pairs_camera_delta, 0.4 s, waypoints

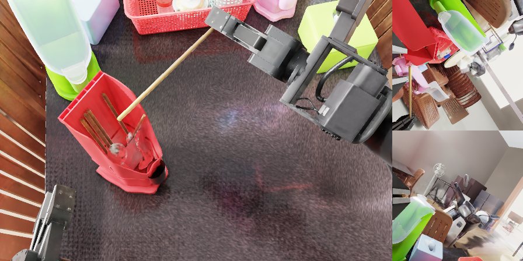R 33 -153 602, -77 -55 32, 39 -1 92, 4. L -182 93 573, 12 -86 50, 56 -36 -75, 30. Camera 888, 0 -40 -92

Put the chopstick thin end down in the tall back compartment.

R: position x=+25 y=+32 z=+28 rotation rx=-10.6 ry=-10.2 rz=+10.8 grip=-4 | L: position x=+19 y=-10 z=+3 rotation rx=+1.4 ry=+16.4 rz=-7.5 grip=+1
